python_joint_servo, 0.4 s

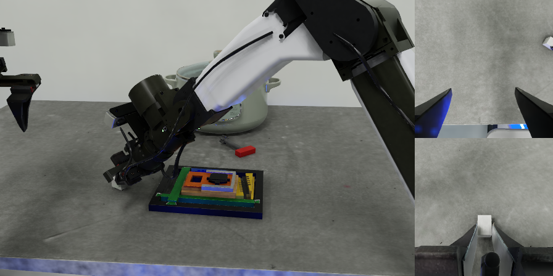R joints 57 126 82 -1 -2 -4, 311 175 24, 35 62 -70, 87 -49 0, 17. L joints 13 66 61 -67 3 11, 231 344 151, 26 1 -97, 4 -100 0, 77. Camera -338 -46 368, 93 9 -37, 10 -99 0
right.servo_j([0.992, 2.193, 1.436, -0.012, -0.035, -0.066])
right.gripper.move(0.017)
left.servo_j([0.226, 1.160, 1.060, -1.177, 0.048, 0.189])
left.gripper.move(0.077)

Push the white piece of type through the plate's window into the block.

right.servo_j([0.991, 2.156, 1.465, -0.088, -0.038, -0.062])
right.gripper.move(0.008)
left.gripper.move(0.073)
